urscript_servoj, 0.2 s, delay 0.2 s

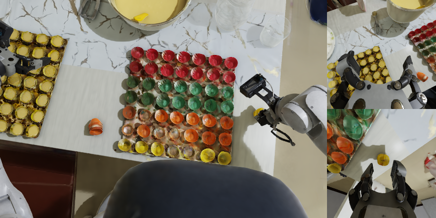R joints -13 -30 -1 -102 -17 0 64, 401 -251 59, 12 12 -98, 72 -69 0, 52. L joints 81 -65 -124 -99 42 -47 -66, 459 441 195, 76 -32 -56, -40 -92 -1, 121. Camera 184 29 980, 19 3 -98, 15 -99 0
servoj([-0.2297, -0.5202, -0.0133, -1.7799, -0.2993, -0.0035, 1.1213]) # right
rq_move(145) # right
servoj([1.4088, -1.1351, -2.1580, -1.7262, 0.7286, -0.8128, -1.1600]) # left
rq_move(0) # left

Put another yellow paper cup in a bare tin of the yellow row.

servoj([-0.2343, -0.5257, -0.0137, -1.7598, -0.3008, -0.0147, 1.1129]) # right
rq_move(144) # right
